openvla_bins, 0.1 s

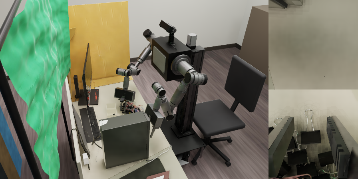R -93 167 1945, -13 95 27, -92 -22 32, 27. L 94 281 1617, -24 85 46, -36 -52 78, 92. Camera 1274, 0 -83 -56

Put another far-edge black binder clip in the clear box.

128 130 128 128 128 128 73 128 128 128 128 128 128 255
